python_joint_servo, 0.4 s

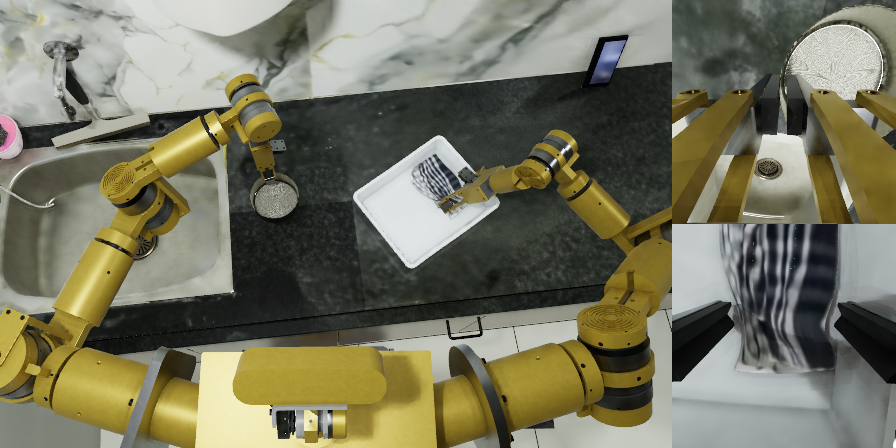R joints -56 37 58 -105 59 85 8, 478 -325 16, 27 22 -94, 63 -78 0, 83. L joints 5 95 -17 -45 -74 100 9, 484 134 122, -1 0 -100, -95 -30 1, 5. Camera -34 -29 1328, 31 0 -95, -1 -100 -1
right.servo_j([-0.980, 0.645, 1.019, -1.833, 1.027, 1.490, 0.137])
right.gripper.move(0.083)
left.servo_j([0.084, 1.661, -0.301, -0.779, -1.286, 1.752, 0.160])
left.gripper.move(0.005)

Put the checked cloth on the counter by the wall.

right.servo_j([-0.951, 0.637, 0.981, -1.825, 1.041, 1.476, 0.141])
right.gripper.move(0.057)
left.gripper.move(0.000)
